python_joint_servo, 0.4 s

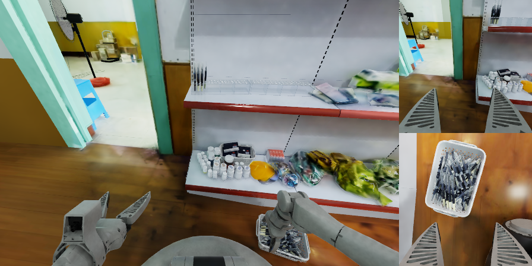R joints -44 -45 -40 -93 142 32 -62, 384 -298 212, 9 -1 -100, -99 5 -9, 119. L joints 127 -3 -8 -162 -6 18 -6, 335 251 603, 92 -2 -38, -1 -100 2, 119. Base. Head 0 36. Camera 41 27 1057, 81 0 -58, 0 -100 0
right.servo_j([-0.770, -0.778, -0.695, -1.621, 2.483, 0.559, -1.076])
right.gripper.move(0.119)
left.servo_j([2.222, -0.048, -0.131, -2.834, -0.102, 0.307, -0.101])
left.gripper.move(0.119)
base.move(0.000, 0.000, 0.000)
head.move(0.000, 0.625)

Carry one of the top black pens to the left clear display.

base.move(0.016, -0.011, 0.011)
